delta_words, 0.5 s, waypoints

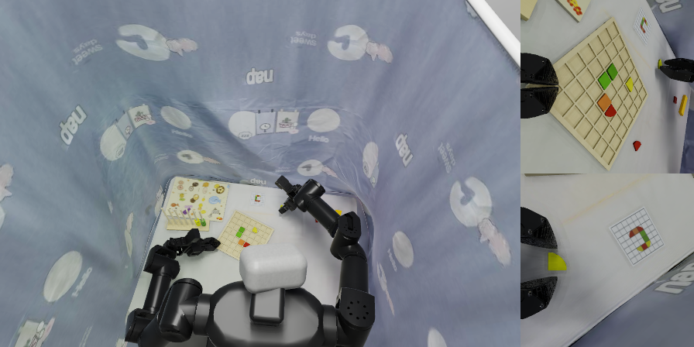R 134 1418 670, -27 94 22, 63 0 77, 37. L -185 1423 479, 74 61 28, 35 1 -94, 0. Camera 1438, 1 85 52, 100 -1 0

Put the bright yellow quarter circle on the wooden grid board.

R left 2 down 10 near 2 tipaway 0 close 37 L left 3 down 5 near 3 tipnear 1 ccw 1
